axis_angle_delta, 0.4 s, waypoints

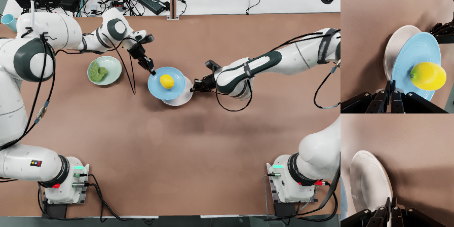R 431 -92 27, 5 67 -74, -6 -74 -67, 6. L 503 122 95, -44 -52 -73, -48 -55 68, 5. Camera -108 19 1021, 38 1 -93, -1 -100 -2

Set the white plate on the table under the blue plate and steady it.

right position: -0.2 0.0 0.1; rotation: 0.69 -0.11 0.72 0.6; gripper: 0.0
left position: 0.0 0.0 -0.1; rotation: 0.95 0.26 0.15 1.0; gripper: 0.0
